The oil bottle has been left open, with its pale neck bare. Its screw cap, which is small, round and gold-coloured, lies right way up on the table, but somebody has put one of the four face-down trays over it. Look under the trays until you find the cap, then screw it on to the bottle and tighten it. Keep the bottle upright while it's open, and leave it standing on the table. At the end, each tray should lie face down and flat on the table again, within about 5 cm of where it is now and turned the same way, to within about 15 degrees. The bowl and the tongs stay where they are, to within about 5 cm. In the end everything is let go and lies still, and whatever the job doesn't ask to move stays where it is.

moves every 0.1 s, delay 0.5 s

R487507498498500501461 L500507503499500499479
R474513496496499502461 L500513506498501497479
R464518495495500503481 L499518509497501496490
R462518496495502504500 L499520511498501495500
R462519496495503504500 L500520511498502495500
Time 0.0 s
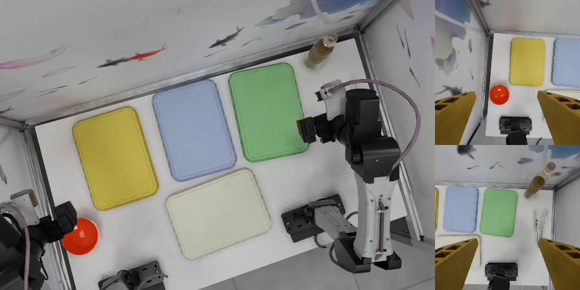C586 R568725287484589543594501533094 L400725227483589542593501536094

R472515498496504503500 L502514509499502496500
R472516498495504503500 L503513509500502495500
R468517498495504503500 L503515511500502495500
R462519496494503503500 L503518512499503494500
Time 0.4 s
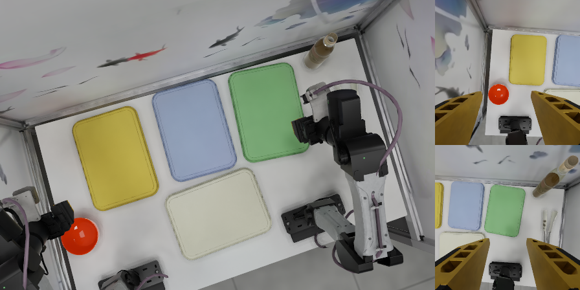C586 R560729286480590538593504537056 L399729228485591539593500536074

R471516497495503503500 L503515510499502495500
R471516497495503503500 L504515511500502495500
R468517497495503503500 L504515512500503495500
R461520495494502503500 L504518513499503494500
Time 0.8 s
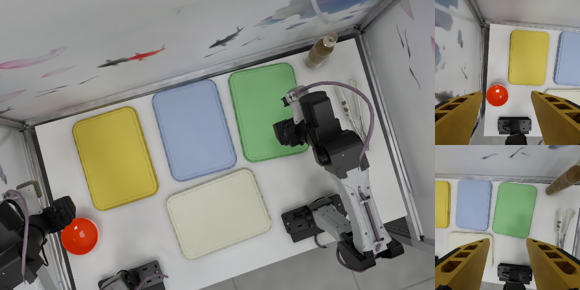C586 R549735284477591534592509538056 L398735230489593536593498536074

R470518496494503502500 L504515511499503494500
R470517496495503503500 L505515510500503494500
R466517496495502504500 L505515511500503495500
R460520494494501504500 L504518512499503494500
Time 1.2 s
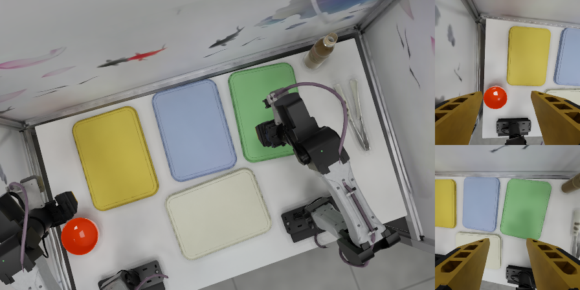C586 R538740283474592529592514537056 L398741232493594533593495535074

R469518494494502502500 L504515511499503495500
R468518493493502503500 L504516511499503495500
R464517493493501504500 L505516512500503495500
R458519492493500505500 L505519513499503494500
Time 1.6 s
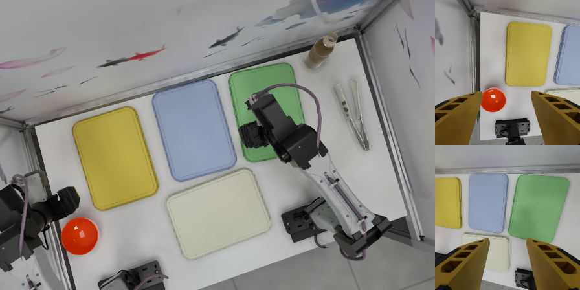C586 R528745282472593525591518537056 L398746235497595531593491535074

R465515492494501505500 L505515510499503494500
R465512493494501505500 L505515511500503494500
R462512493493501505500 L504516512500503494500
R455515493493500506500 L504519512499503494500
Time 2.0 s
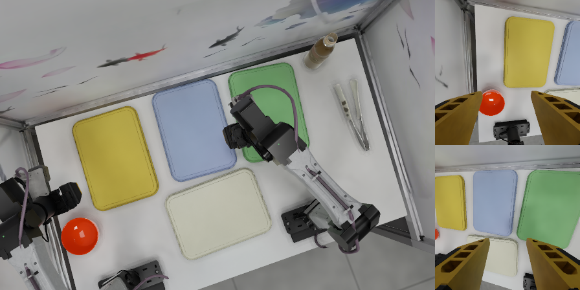C586 R518751281471594520591521536056 L397752237501596528593489534074

R461509494495500506500 L505516510499503495500
R461505494495500507500 L505515510500504495500
R457504495495500508500 L505516512500504494500
R450508495495500508500 L505520513499504493500
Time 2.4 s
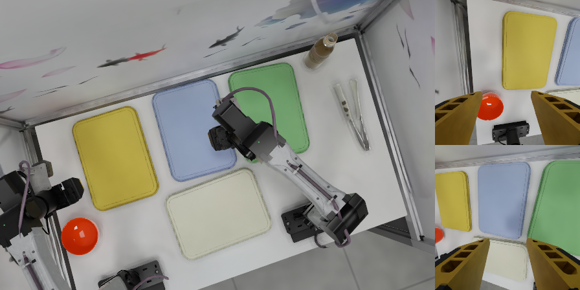C586 R508758279469594514591524534056 L397757240506597525593486534074

R460507494495500506500 L505516511499504494500
R460508493494500506500 L504514512500504495500
R457507494494500507500 L504513514501504495500
R451509494494499508500 L503516516501504495500
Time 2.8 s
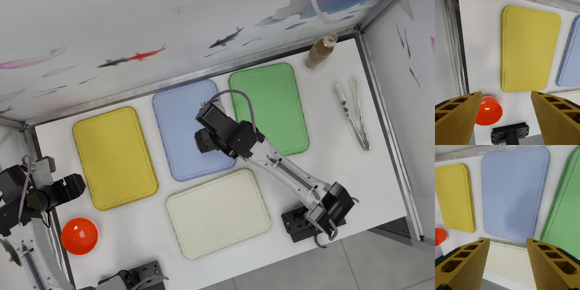C586 R497765277467594509590528533056 L397763242510597522593483534074

R460507492494499507500 L503512514502504496500
R460507492494499506500 L503510515502504496500
R456507493494500507500 L503511515502505495500
R450510492494499508500 L502515518501505495500
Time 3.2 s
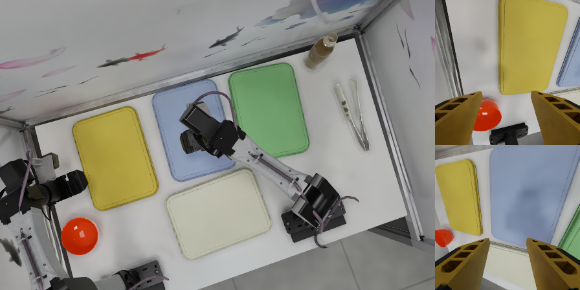C586 R486770276464593504589533532056 L397770244515597518592479534074

R460509491494499506500 L501509518503504496500
R461509491494499506500 L500506520504504497500
R457508492494500507500 L500506521504504496500
R453510492494499507500 L500510522503504496500
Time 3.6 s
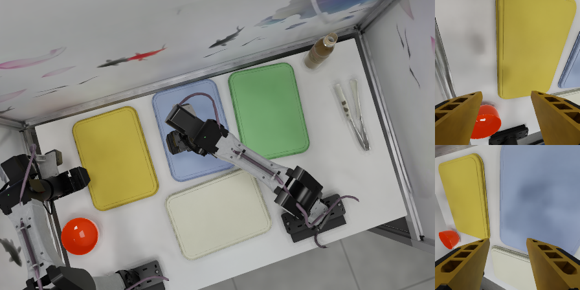C586 R476776275461592499588537531056 L397776245520597515591476534074

R461510490494499505500 L500509519503504496500
R465509490494499505500 L500506518504504497500
R469505492494499505500 L500503519505504497500
R471504492495499505500 L500502518505504497500
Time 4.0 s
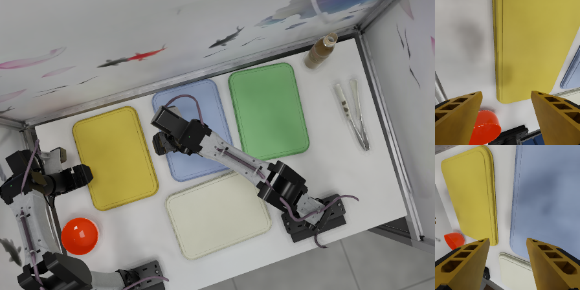C586 R465781273458591494586542529056 L398782247525596511590473534074

R475504491495499504500 L500502517504503497500
R478504490496499503500 L500501516504503498500
R481502491496499503500 L500499515504503498500
R483502491496499503500 L501499514504503498500
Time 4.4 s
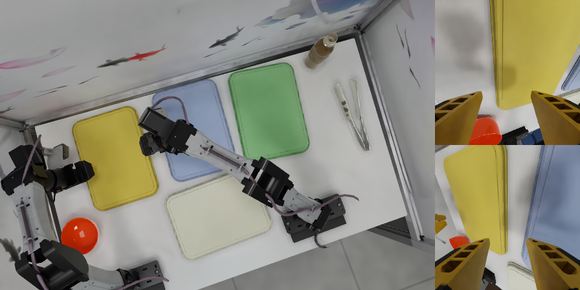C586 R454786272455589490584546528056 L398787249528596508590471533074

R484501492497499503500 L501498514505503498500
R484502492497499503500 L502499513504503498500
R484502492497499503500 L502498513504503498500
R486501492497499502500 L501498513504503499500
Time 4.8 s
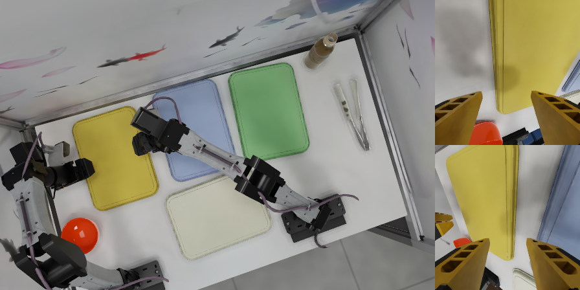C586 R449788272453587487583548526056 L397789251530595507589469533074

R489500492497499502500 L501497513505503499500
R490499492498498502500 L501495512505503499500
R491498493498498502500 L501495512505503499500
R491498493498498502500 L501495512505503499500
